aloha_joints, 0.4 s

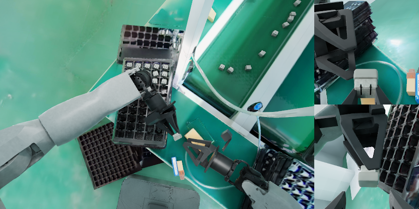R joints -20 -59 57 118 -108 -12 8, 437 -28 231, 37 91 -18, 34 -32 -88, 43. L joints 59 38 -85 -78 54 -48 87, 467 22 219, -69 -69 -22, -55 69 -47, 17. Camera 404 68 918, 20 5 -98, 19 -98 -1
[1.024, 0.659, -1.486, -1.357, 0.937, -0.840, 1.526, 0.19, -0.344, -1.029, 0.998, 2.053, -1.878, -0.212, 0.146, 0.48]

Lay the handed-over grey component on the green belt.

[1.024, 0.659, -1.483, -1.359, 0.937, -0.841, 1.524, 0.11, -0.349, -0.991, 1.001, 2.038, -1.864, -0.214, 0.120, 0.40]
